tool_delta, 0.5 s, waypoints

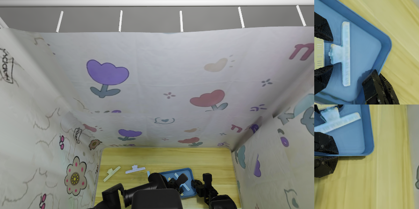R 245 1423 199, -28 82 51, 96 22 17, 2. L 136 1425 176, 33 91 26, 62 0 -78, 50. Camera 1446, -1 87 50, 100 1 0

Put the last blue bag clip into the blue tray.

R500501500499500501498 L478471430494501513501
